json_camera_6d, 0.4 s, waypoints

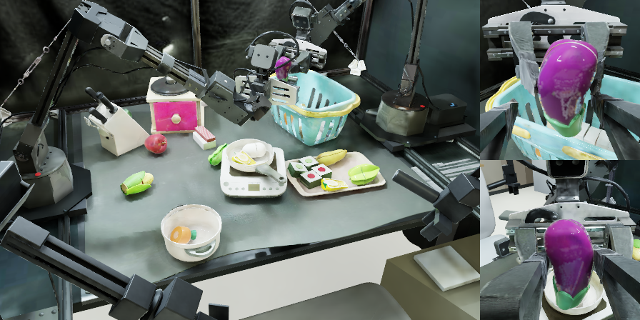R 105 -223 1064, -44 48 -76, -90 -26 35, 32. L 102 -205 1087, 43 -51 74, 90 24 -36, 58. Camera 635, 0 -83 -56
{"right": {"position": [0.105, -0.223, 1.064], "rotation": [0.034, -0.840, -0.542, -0.900, -0.262, 0.349], "gripper": 0.032}, "left": {"position": [0.102, -0.205, 1.087], "rotation": [-0.009, -0.827, -0.562, 0.901, 0.237, -0.364], "gripper": 0.058}}

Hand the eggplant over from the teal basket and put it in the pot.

{"right": {"position": [0.104, -0.221, 1.065], "rotation": [0.026, -0.843, -0.538, -0.897, -0.258, 0.360], "gripper": 0.014}, "left": {"position": [0.104, -0.206, 1.085], "rotation": [-0.008, -0.821, -0.571, 0.896, 0.248, -0.368], "gripper": 0.017}}
